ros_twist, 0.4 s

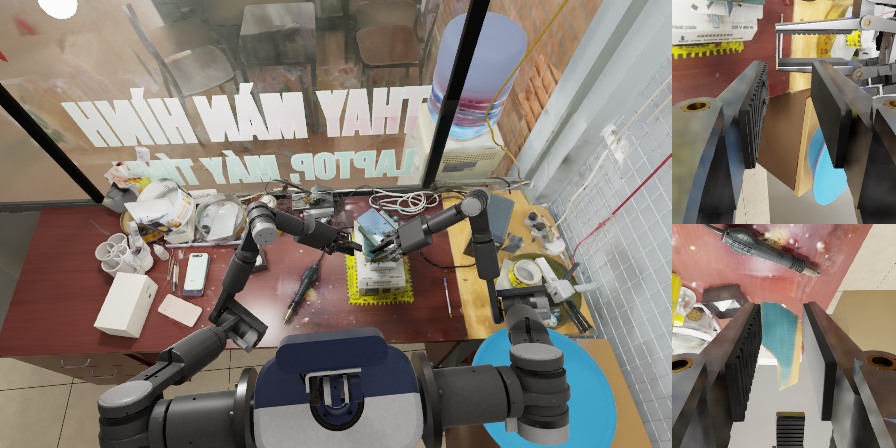R 450 -152 305, 0 71 -70, -100 -1 0, 23. L 444 -85 366, -2 -71 -71, 1 -71 71, 24. Camera -91 -10 1426, 51 -2 -86, -9 -100 -3

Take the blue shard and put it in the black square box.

right_twist: {linear: {x: -0.002, y: 0.004, z: -0.001}, angular: {x: 0.00, y: 0.01, z: -0.01}}
right_gripper: {position: 0.019}
left_twist: {linear: {x: 0.004, y: -0.020, z: -0.022}, angular: {x: 0.01, y: 0.00, z: 0.00}}
left_gripper: {position: 0.027}
